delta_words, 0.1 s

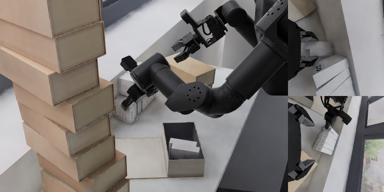R 114 636 1417, -79 61 -1, -1 0 100, 107. L -56 776 1269, -42 82 38, 67 0 74, 53. Camera 850, 0 50 86, 100 0 0

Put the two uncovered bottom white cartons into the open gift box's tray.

L right 5 up 14 near 6 tipaway 0 close 41
